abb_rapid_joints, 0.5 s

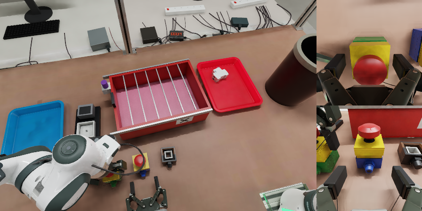R joints -39 -67 127 -114 -31 139 132, 224 38 42, 94 0 -34, 0 -100 0, 82. L joints -67 10 15 -145 -8 155 -44, 283 164 53, 0 0 -100, -5 -100 0, 83. Camera 143 -7 790, 47 -10 -88, -22 -98 -1
T_ROB_R: MoveAbsJ [-38.9,-66.6,127.0,-113.6,-31.1,139.3,131.8], vmax, fine, tool0;
T_ROB_R: g_MoveTo 82.2;
T_ROB_L: MoveAbsJ [-67.1,9.9,14.8,-145.4,-7.9,155.4,-43.6], vmax, fine, tool0;
T_ROB_L: g_MoveTo 82.6;

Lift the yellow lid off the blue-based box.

T_ROB_R: g_MoveTo 82.1;
T_ROB_L: MoveAbsJ [-67.5,6.4,15.8,-145.7,-5.3,152.1,-45.7], vmax, fine, tool0;
